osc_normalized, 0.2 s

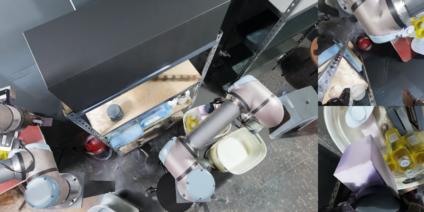R 520 -550 -348, 19 61 -77, -96 29 0, 72. L 250 296 368, 29 15 -94, 14 97 20, 88. Camera 14 -145 1057, 36 -2 -93, -5 -100 0

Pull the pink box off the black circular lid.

[-0.005, 0.012, 0.055, 0.000, 0.000, 0.000, 0.27, -0.052, -0.028, -0.028, 0.023, 0.027, -0.013, -1.00]
